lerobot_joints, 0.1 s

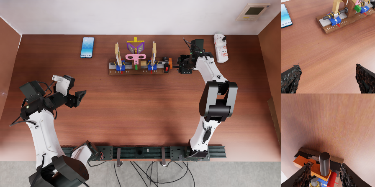R joints -2 123 92 -40 -16 86, 483 -218 70, 32 27 -91, -94 -4 -34, 33. L joints 33 71 55 -49 45 50, 287 298 210, 65 -42 -64, -48 -87 9, 69. Camera 38 5 903, 31 0 -95, 0 -100 0
{"right_j1.pos": -1.8, "right_j2.pos": 123.0, "right_j3.pos": 92.1, "right_j4.pos": -40.2, "right_j5.pos": -16.2, "right_j6.pos": 85.6, "right_grip.pos": 38, "left_j1.pos": 33.4, "left_j2.pos": 70.5, "left_j3.pos": 54.6, "left_j4.pos": -49.0, "left_j5.pos": 45.4, "left_j6.pos": 50.4, "left_grip.pos": 78}

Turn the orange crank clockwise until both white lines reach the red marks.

{"right_j1.pos": -1.5, "right_j2.pos": 124.3, "right_j3.pos": 90.1, "right_j4.pos": -37.4, "right_j5.pos": -16.1, "right_j6.pos": 86.6, "right_grip.pos": 37, "left_j1.pos": 33.4, "left_j2.pos": 70.5, "left_j3.pos": 54.6, "left_j4.pos": -49.0, "left_j5.pos": 45.4, "left_j6.pos": 50.4, "left_grip.pos": 79}
